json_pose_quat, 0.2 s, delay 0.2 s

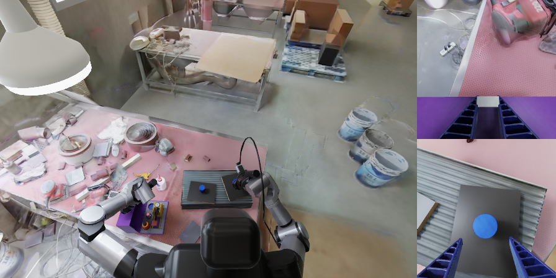R 499 -169 186, 53 21 -82, 37 -93 0, 62. L 369 502 158, 3 64 -77, 100 -5 0, 26. Camera -73 43 1234, 66 -3 -75, -2 -100 2
{"right": {"position": [0.499, -0.169, 0.186], "rotation": [0.058, -0.937, -0.178, -0.294], "gripper": 0.062}, "left": {"position": [0.369, 0.502, 0.158], "rotation": [0.234, -0.681, -0.648, -0.248], "gripper": 0.026}}

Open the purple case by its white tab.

{"right": {"position": [0.505, -0.167, 0.177], "rotation": [0.057, -0.937, -0.179, -0.294]}, "left": {"gripper": 0.019}}
